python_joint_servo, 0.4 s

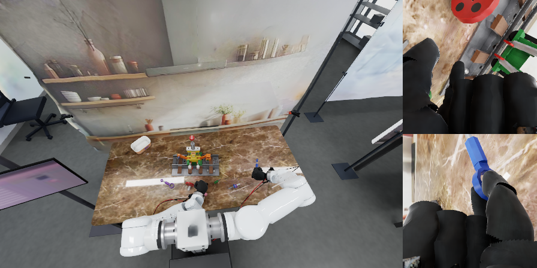R joints 6 -21 -70 -68 -88 28 -51, 407 -487 73, 41 -20 -89, -37 -93 4, 6, tips 18 -135 200, 20 -149 182, -24 -127 100, -12 -128 91, 9 -120 81. L joints 76 -69 -14 -106 122 19 -52, 333 -41 68, 32 17 -93, 89 -39 24, 30, tips -26 125 203, -14 157 195, -28 125 101, -16 123 93, 2 118 87. Camera -116 -40 1262, 62 -4 -79, -9 -100 -2
right.servo_j([0.098, -0.359, -1.218, -1.181, -1.536, 0.482, -0.886])
right.gripper.move(0.006)
right.move_thumb(0.018, -0.135, 0.200)
right.move_index(0.020, -0.149, 0.182)
right.move_middle(-0.024, -0.127, 0.100)
right.move_ring(-0.012, -0.128, 0.091)
right.move_little(0.009, -0.120, 0.081)
left.servo_j([1.320, -1.208, -0.246, -1.854, 2.122, 0.335, -0.903])
left.gripper.move(0.030)
left.move_thumb(-0.026, 0.125, 0.203)
left.move_index(-0.014, 0.157, 0.195)
left.move_middle(-0.028, 0.125, 0.101)
left.move_ring(-0.016, 0.123, 0.093)
left.move_little(0.002, 0.118, 0.087)

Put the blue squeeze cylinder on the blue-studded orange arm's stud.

right.servo_j([0.220, -0.332, -1.214, -1.295, -1.752, 0.435, -0.929])
right.gripper.move(0.000)
right.move_thumb(0.018, -0.136, 0.200)
left.servo_j([1.336, -1.074, -0.270, -1.967, 1.987, 0.399, -0.653])
left.gripper.move(0.033)
left.move_thumb(-0.025, 0.125, 0.203)
left.move_index(-0.014, 0.156, 0.195)
